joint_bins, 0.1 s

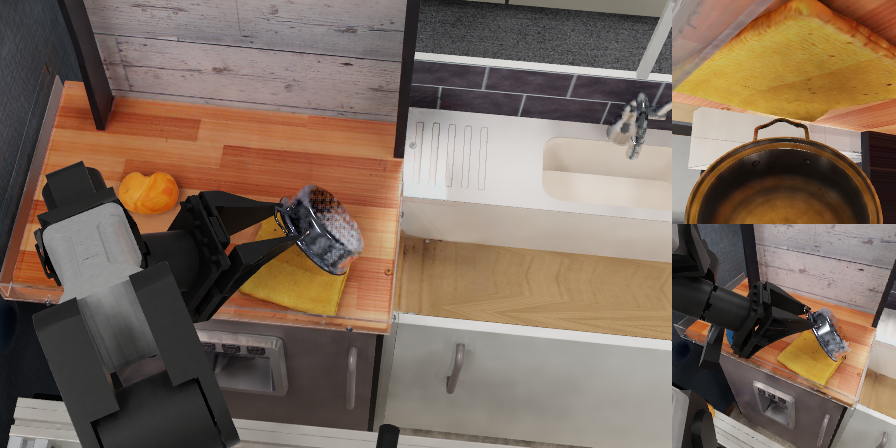R joints 31 78 34 -46 57 -92, 244 -47 198, 43 -72 -55, 85 53 -3, 34. Camera -203 -152 1128, 44 5 -90, 11 -99 0

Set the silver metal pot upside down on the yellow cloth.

131 129 129 123 121 134 98
